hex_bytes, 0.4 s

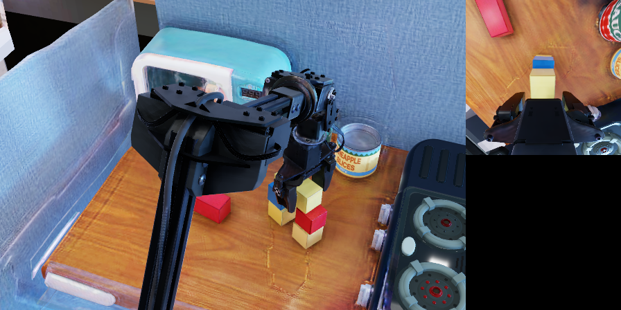R 92 593 554, -1 100 -1, 76 1 65, 51. Camera 672, 0 69 72, 100 0 0

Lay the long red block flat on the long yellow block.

8FE73D6067EF7FB754002
